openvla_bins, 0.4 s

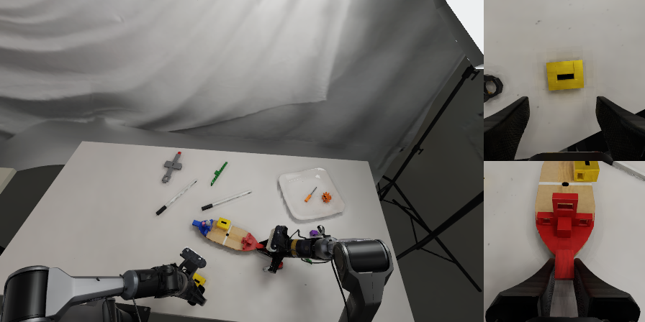R 71 307 906, -74 19 65, 34 -72 61, 18. L -164 388 796, 8 48 87, 82 46 -33, 70. Camera 919, 3 -64 -77

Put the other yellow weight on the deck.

128 128 128 128 128 128 11 128 128 128 127 127 128 180
